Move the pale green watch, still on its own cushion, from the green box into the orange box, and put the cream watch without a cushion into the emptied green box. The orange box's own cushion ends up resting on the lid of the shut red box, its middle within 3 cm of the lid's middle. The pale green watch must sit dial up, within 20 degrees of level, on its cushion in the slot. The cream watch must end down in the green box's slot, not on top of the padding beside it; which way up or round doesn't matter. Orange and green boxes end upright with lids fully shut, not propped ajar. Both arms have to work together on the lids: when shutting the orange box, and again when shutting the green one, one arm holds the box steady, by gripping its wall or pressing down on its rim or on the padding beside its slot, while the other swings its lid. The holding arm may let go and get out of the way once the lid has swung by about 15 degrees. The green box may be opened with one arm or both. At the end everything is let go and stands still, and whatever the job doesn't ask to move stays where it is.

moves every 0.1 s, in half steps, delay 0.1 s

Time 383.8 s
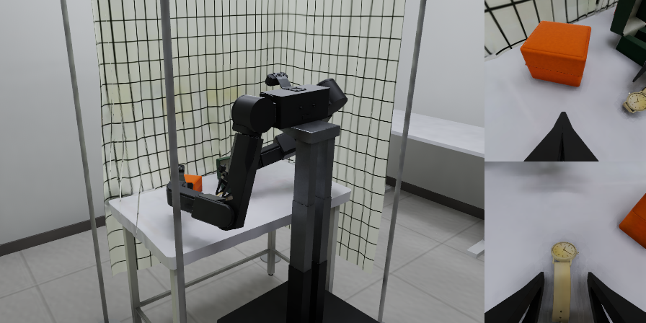C521 R476708685437564456442500582043e569650743 L439697673502550587600499498000e489676578

R498502493500500500492
R497500500500500500492
R500502500500500500492
R499500502500500500492
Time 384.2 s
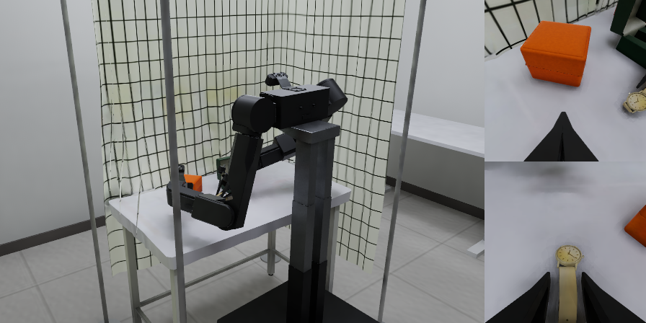C521 R475708684438564456442501582031e568651742 L439697673502550587600499498000e489676578

R500500500500500500492
R498498499500500500492
R498498499500500500492
R498498499499500502492
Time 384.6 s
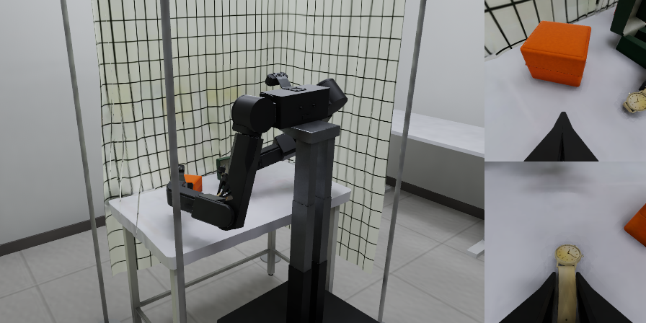C521 R475708684438564455442500582017e568651742 L439697673502550587600499498000e489676578

R500498500500500500492
R502500501500500500493
R500500500500500500494
R500500500500500500495
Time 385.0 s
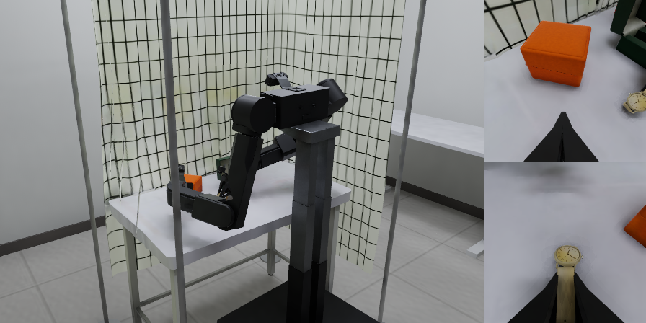C521 R475708684438564455442500582014e568651742 L439697673502550587600499498000e489676578

R500500500500500500495
R496488510502502501506
R494474519
R497456516
R499440507
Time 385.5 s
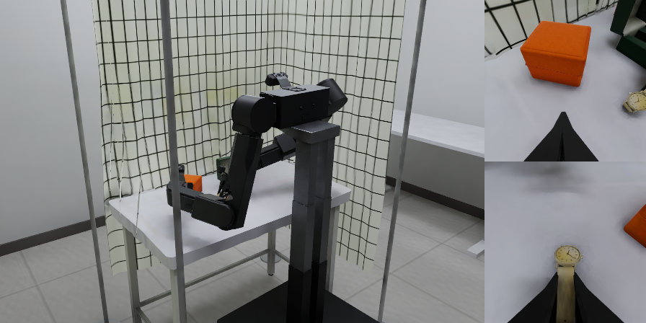C521 R475707684439565456442501582014e569651743 L439697673502550587600499498000e489676578

R504436511499510504500
R511448520500520503500
R523466525497528500500
R526476528497534500500
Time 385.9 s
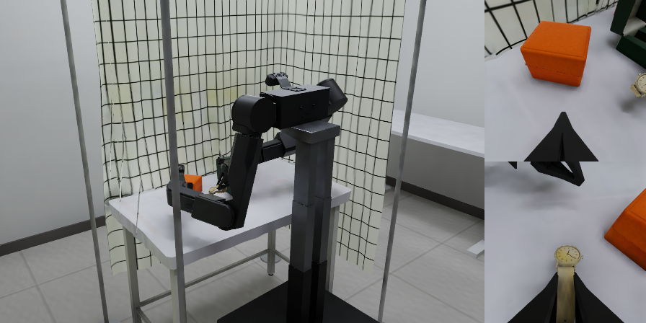C521 R475696687432564465454499589014e573651743 L439697673502550587600499498000e489676578

R529486531498536499500
R526480534499536502500
R524476537500536503500
R524480537499534502500
